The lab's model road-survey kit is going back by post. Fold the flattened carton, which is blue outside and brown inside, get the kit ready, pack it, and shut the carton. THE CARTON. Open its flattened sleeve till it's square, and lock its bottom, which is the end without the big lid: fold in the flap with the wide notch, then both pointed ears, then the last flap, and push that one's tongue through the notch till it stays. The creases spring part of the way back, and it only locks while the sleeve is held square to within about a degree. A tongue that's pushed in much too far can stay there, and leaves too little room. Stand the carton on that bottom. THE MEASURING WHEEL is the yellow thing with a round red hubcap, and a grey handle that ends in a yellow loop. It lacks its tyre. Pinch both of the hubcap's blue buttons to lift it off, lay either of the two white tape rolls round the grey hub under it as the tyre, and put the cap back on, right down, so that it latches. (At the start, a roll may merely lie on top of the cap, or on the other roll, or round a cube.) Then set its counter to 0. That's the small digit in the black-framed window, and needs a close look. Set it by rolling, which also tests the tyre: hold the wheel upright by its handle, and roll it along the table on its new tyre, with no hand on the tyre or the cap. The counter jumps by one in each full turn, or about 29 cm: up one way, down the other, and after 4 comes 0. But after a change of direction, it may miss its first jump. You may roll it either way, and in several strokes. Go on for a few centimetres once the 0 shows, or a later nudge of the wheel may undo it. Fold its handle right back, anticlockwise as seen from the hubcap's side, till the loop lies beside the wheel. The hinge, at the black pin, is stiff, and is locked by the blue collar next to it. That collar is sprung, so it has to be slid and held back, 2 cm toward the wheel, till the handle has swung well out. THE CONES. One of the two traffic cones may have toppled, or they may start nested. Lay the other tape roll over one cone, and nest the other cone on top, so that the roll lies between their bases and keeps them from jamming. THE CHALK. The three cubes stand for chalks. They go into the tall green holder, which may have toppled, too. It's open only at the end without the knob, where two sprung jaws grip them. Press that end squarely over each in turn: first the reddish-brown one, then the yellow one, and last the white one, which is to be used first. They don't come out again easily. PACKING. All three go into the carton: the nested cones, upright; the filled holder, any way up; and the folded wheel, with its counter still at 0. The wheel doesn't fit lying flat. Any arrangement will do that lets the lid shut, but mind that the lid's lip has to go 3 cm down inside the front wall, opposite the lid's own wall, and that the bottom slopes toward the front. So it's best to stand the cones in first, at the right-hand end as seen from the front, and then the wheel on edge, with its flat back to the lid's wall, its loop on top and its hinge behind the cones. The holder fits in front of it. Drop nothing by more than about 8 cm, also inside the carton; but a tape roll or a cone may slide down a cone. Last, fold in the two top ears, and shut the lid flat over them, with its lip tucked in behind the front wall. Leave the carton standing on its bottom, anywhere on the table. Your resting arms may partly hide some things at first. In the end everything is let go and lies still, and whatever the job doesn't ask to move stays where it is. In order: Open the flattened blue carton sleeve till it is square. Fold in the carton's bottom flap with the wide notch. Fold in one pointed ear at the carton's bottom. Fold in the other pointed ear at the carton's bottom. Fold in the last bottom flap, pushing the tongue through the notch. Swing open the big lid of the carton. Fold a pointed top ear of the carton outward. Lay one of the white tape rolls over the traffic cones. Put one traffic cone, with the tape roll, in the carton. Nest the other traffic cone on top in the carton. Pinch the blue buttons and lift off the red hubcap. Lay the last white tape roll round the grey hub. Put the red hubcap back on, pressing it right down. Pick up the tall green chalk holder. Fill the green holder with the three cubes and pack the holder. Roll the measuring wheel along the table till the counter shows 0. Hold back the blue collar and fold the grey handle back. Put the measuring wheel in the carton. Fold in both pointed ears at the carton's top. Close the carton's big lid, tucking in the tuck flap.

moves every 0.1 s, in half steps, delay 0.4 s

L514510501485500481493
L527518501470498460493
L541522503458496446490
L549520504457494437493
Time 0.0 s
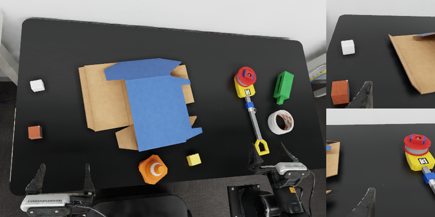C570 R626667267494535593600504505100 L480668250503532595600494499100

L552520507454490437490
L552518507452488438493
L554518510451484440490
L556518511452482441493
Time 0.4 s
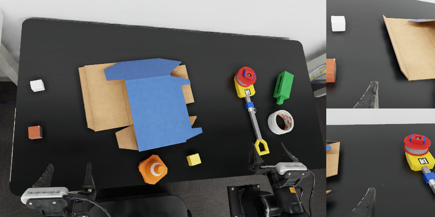C570 R626667267494535593600504505100 L483672250509546588597477503089

L557520513450478442490
L555520514449476444493
L556522518448474447490
L558524520448472447493
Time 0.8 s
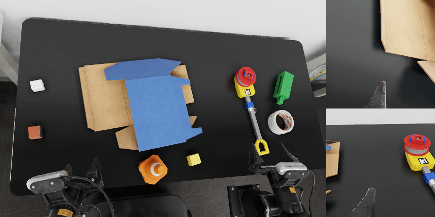C570 R626667267494535593600504505100 L491675252521564574584450520076

L557526523448468449492
L559528524448468452495
L558534527446466456500
L558538527446464456500
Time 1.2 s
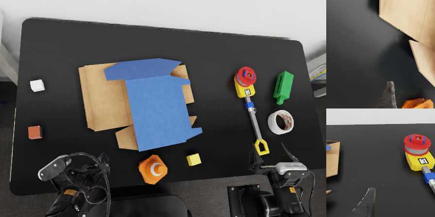C570 R626667267494535593600504505100 L499679254532575558563438546064

L557542528446460459500
L557546528444458460500
L555552530444456463500
L555558530445456465500
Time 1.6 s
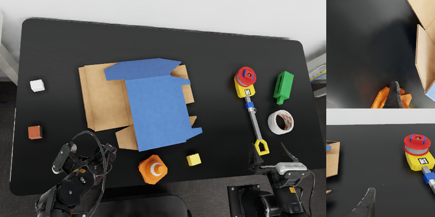C570 R626667267494535593600504505100 L507685259542581542537443573058

L541538518463470476500
L528516508480484485500
L516502500494494492500
L513500497496498495500
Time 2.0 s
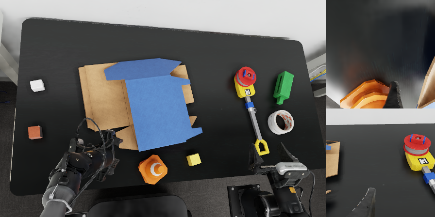C570 R626667267494535593600504505100 L515696264550583526504468595058

L512500495
L509500495
L509500495
L509500495
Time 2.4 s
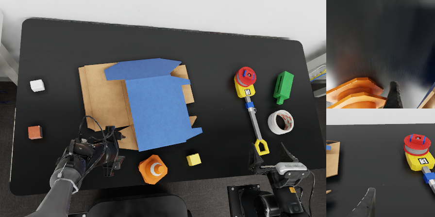C570 R626667267494535593600504505100 L517698266552582524495475597058

L509500495
L509500495
L509500495
L507500496
L506500498
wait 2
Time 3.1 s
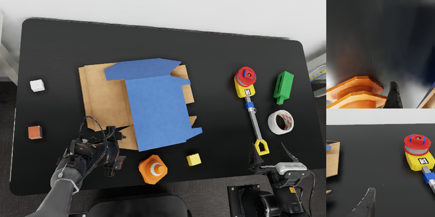C570 R626667267494535593600504505100 L517698266552582523496475597058

hold
hold
hold
L511508507
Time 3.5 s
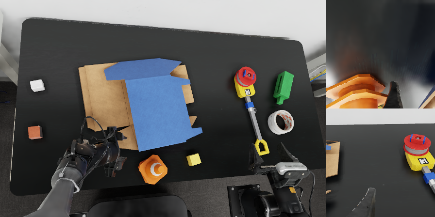C570 R626667267494535593600504505100 L518698265553582523496476597058

L520518512
L525526515
L524528519504502502500
L521524519
L521518516
L521514514
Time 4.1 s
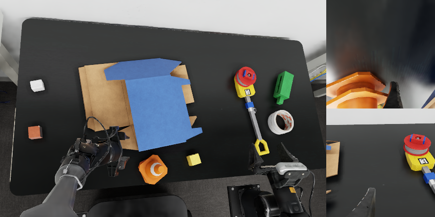C570 R626667267494535593600504505100 L521699266554581521494478597058

L523512512
L513508510
L504506507
L495502509503500503491
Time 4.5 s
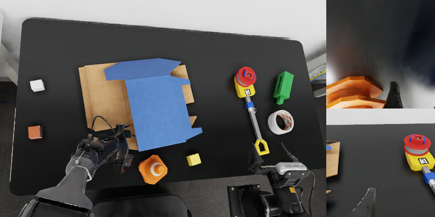C570 R626667267494535593600504505100 L526703268555581521495478597058

L492500512503502503491
L490494532503502503475
L487488547503502503479
R487500500486494499486 L487484547503500503477
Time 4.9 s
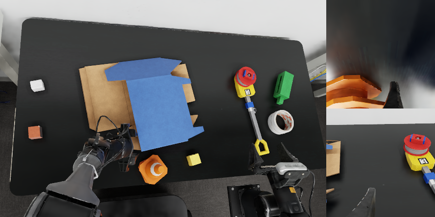C570 R626667267494535593600504505100 L529704269555581522495478597055

R477502501473486496486 L484488537498498504485
R466500502464480494479 L483492530495496504481
R460496505461476493486 L477500526494494505486
R457498507461474493479 L477502519492494506490
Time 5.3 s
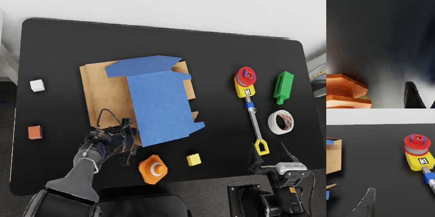C570 R626667267494536593600504505097 L529701274556580523497475597029

R452498508462474495485 L478510505489494506495
R449498513462472498479 L478508502489494506492
R446498516463470499486 L478506502489496506494
R441498520466466502478 L472510500484498505500
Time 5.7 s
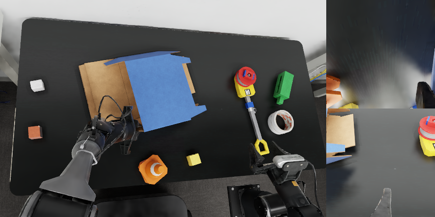C570 R621667268486553584599504514070 L529696282557578525498471596010

R437498524467464507485 L465510508481500505500
R432498527468462508478 L460512512480502504500
R430498531469462510484 L457512514480502504498
R427500534472462513482 L457512514478502505498
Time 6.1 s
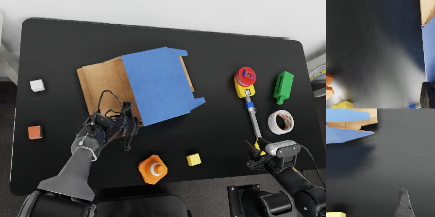C570 R613667270475569568596507528043 L529694284556579524497473596003

R425502538474462516489 L457510514478502505498
R420504542477462519490 L457510514478502505498
R420506545479464522500 L457512514480502504498
R440504531486472517500 L464512506484500505498
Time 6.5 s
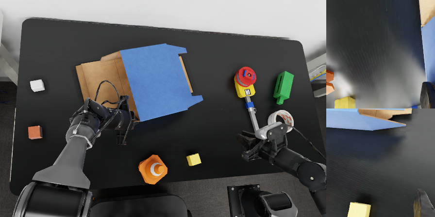C570 R602667276459579545587519545010 L525693288558580514501482598003

R441506533488474517500 L465512505484500505498
R440508534490474519500 L467512507484500505498
R440508534490476519500 L468512505484500505498
R447508530492478519500 L472514500488500505498
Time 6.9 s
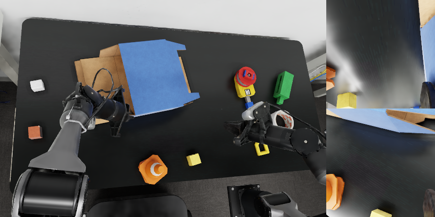C570 R592669284446579529577532555000 L522693291559581506504490599003

R456506525495482517500 L476514496492498506498
R462506520497484515500 L479514494494496505498
R469504515497488513500 L482514494494496505498
R473502512497490513500 L482514494495496507498
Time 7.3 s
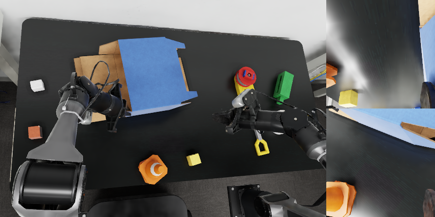C570 R584671290437576518568542561000 L519692293559581500506495600003

R476500509498490510500 L482514494495496507498
R478500508498490510500 L482514494495496507498
R478500508498490510500 L482514494494496505498
R477500506498490510500 L482514494494496505498
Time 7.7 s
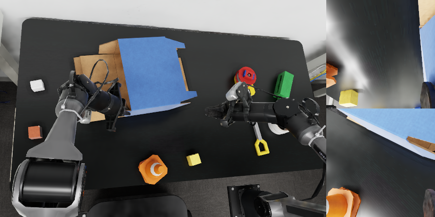C570 R579673294431572513561547563000 L519692293559581500506496600003

R480498504498492507500 L482514494495498507498
R484496500499492506500 L484514493495498507498
R487494497499494506500 L484514493494498505498
R491494495498494504500 L484514493494498505498
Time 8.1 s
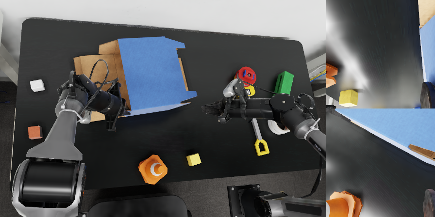C570 R577674296429569510558550564000 L519692293559581500506496600003

R492494496498496504500 L484514493494498505498
R492496496498496504500 L484514493494498505498
R491496495498496504500 L486514493495498504498
R491496495498494504500 L486514493495498504498
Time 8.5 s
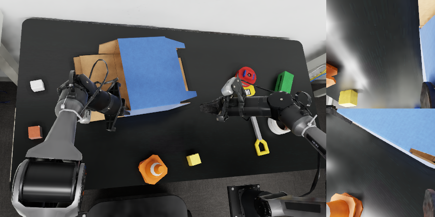C570 R576675297428568509556551565000 L519692293559581500506496600003

R491496495500494503500 L486514493495498504498
R492496496 L486514493495498504498
R493494495 L486514493495498504498
R493494495 L488514492495498504498
R493496495 L491512492495498504498
R493496495 L492510494
R493496495 L494510492
R492496494 L495510494
R491494495 L495510494
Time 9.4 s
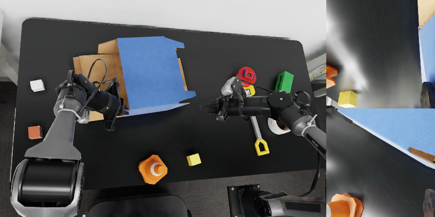C570 R576675297427568509556551565000 L518693293559581500505497600003

R493496495 L495510494
R495496497 L495510494
R495496497 L495510494
R495496497 L495508494
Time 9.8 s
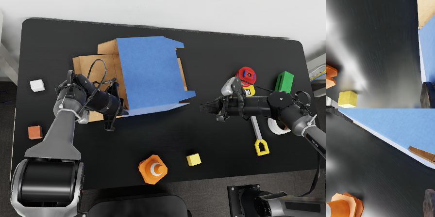C570 R576674297427568509556551566000 L518693293559581500505497600003

R495496497 L496508495
R495496497 L496506495
R495496497 L497504497
R496498498 L497504497
L499504498
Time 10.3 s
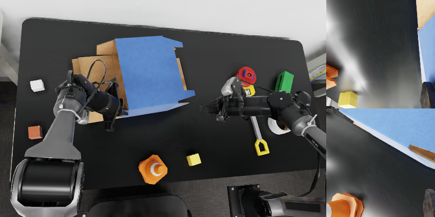C570 R576674297427568508555551566000 L517693293558581499504498600003

hold
hold
hold
hold
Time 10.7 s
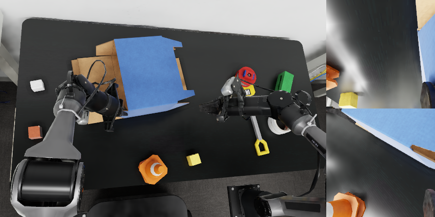C570 R575674297427568508554552566000 L517693292558582499504498600003

R486512524 L499502498501496502498
R472522548500496500500 L500502500501492502498
R472522548 L500500500500492500498
R473524556500496500500 L501498502500490500498
R470526561502496499500 L501498502500486500498
R475522554 L501498502500488500498
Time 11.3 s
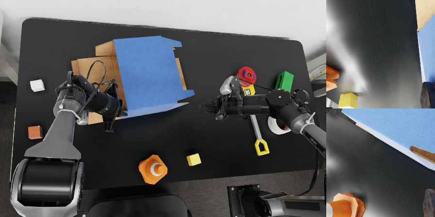C570 R574675299426567506553552567000 L517694292558582499504498600003

R469534525500498500500 L503496503502486499498
R463546505 L503498503502484499498
R455542495 L503496503502482499498
R454534494 L504496505503482500498
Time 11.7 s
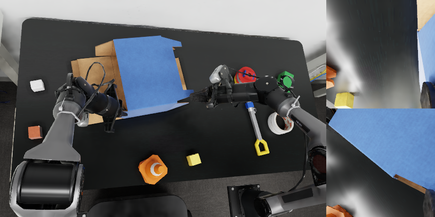C570 R569679308426567504551552569000 L517694292558582501499499600003

R468526493 L507496505502488499514
R482520491 L509498505502494499509
R493516488 L519496508503498497505
R502512496 L531482516509500495500
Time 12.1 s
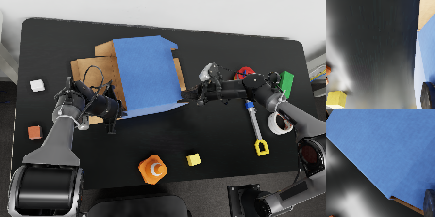C570 R562684310425566503549552569000 L516694292557582505492499600003

R504510499 L538478521511500494500
R507510499 L545480520511502494500
R506510498 L546480519508500494500
R506510498 L551480518508500494500
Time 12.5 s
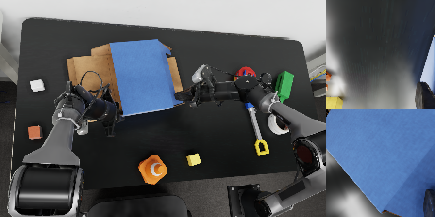C570 R558686309425566503549553570000 L515697290555584505487503599012

R505512496 L545478517506500492500
R503510495 L540478517508500491500
R525508474497502497500 L538478515508502491488
R547508456497506497500 L537478516508502491488
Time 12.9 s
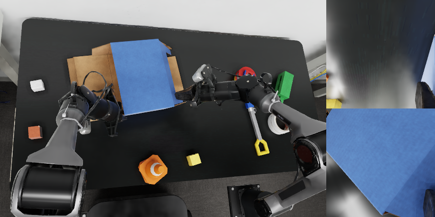C570 R559686309425566504550552569000 L517698291553585506487501599012

R555506447497506497500 L538480508505502491500
R553500454 L531480503502508490500
R550494469503506497500 L527480501504510492500
R544492475503506500500 L525480503504512492500
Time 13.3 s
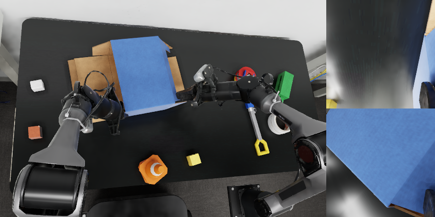C570 R561686308425566504550553569000 L518697292553585508486499599004

R535494476 L523480502504514492497
R530494480502504499500 L521480501504514492497
R524494483 L521480501504514492497
R520494484500504500500 L521480501504512492497
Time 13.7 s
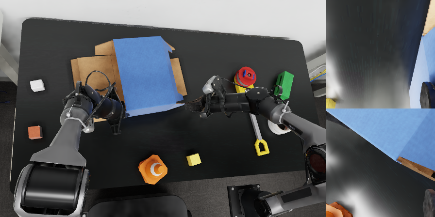C570 R568687301426567504552553567000 L518697293553584508486499599003

R515496487 L514480499504518492497
R511496491 L510480497504524492497
R506494495 L507478496504528492497
R505494496 L505478496504530492497
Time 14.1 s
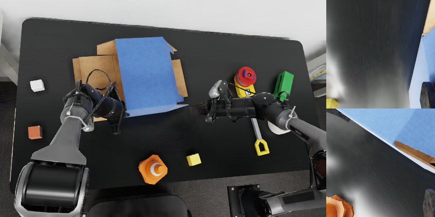C570 R572686298426567506553552566000 L519697293553584506488500599003

R505496496 L506478498504522492497
R505496496 L510480502506516492497
R505496496 L514480504506510492497
R505496496 L515478506506508492498
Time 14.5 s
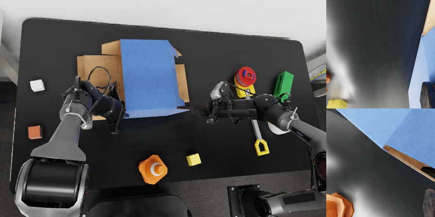C570 R573686297426567506554552566000 L518697292554584501496501600003

R505496496 L515478506506508492498
R505496496 L515480506506508492498
R503498497 L515480506506508492498
L515478506505508493498
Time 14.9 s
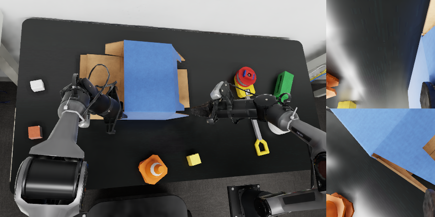C570 R573686297426567506554552566000 L517697291554584498501501600003

L515478506505506493498
L515478506506506492498
L518478506506506492498
L518480506506508492498
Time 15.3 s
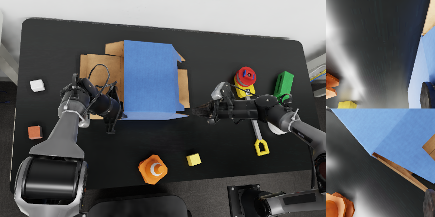C570 R574686297426567507554552566000 L517697291554584498502501600003

L515480506506506492498
R485516507500496500500 L508490501505504496498
R470534517500494500500 L500500497504500499498
R455548524500492500500
R448554527502490499500 L503496500
R444550523503494497500 L504496502
R437544515 L504496502
